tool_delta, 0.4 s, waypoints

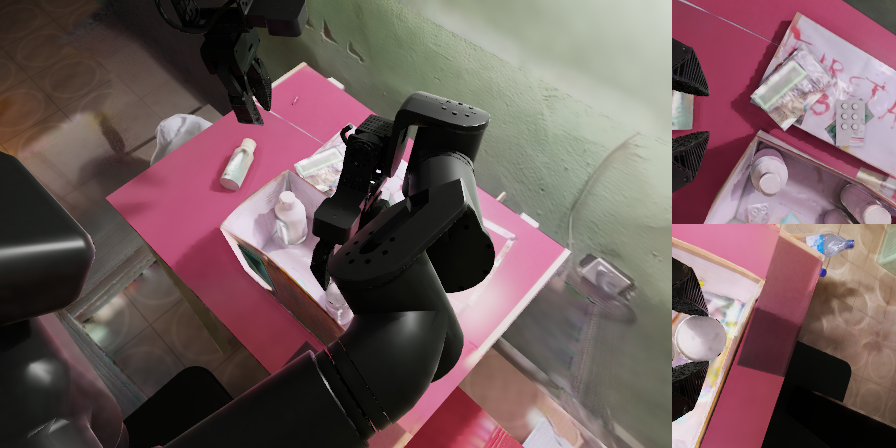R -2 742 315, -17 89 -43, -92 1 40, 38. L -133 660 601, 19 98 -5, -24 0 -97, 32. Camera 876, -1 86 51, 100 1 0

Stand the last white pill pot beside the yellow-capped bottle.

R483504538499501499462 L500500500500500500499
